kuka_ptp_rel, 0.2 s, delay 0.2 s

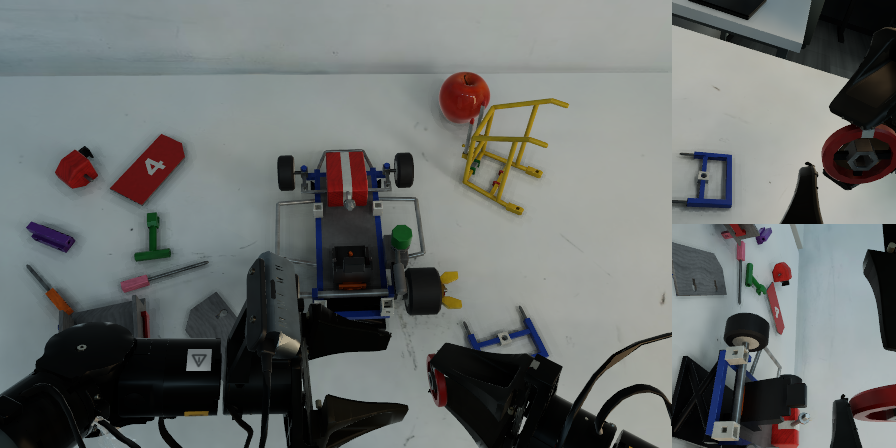R joints 25 61 -22 -55 -35 -40, 235 -74 218, 58 78 -22, 27 7 96, 43. L joints -23 85 -46 84 -61 -73, 231 -16 237, 6 -97 -22, -96 -12 27, 61. Camera 97 23 684, 53 0 -85, -1 -100 0

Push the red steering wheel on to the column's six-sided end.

R: GRIP(0.0)
L: PTP_REL {A1 -2.49, A2 2.03, A3 -0.64, A4 -2.79, A5 1.40, A6 1.86}
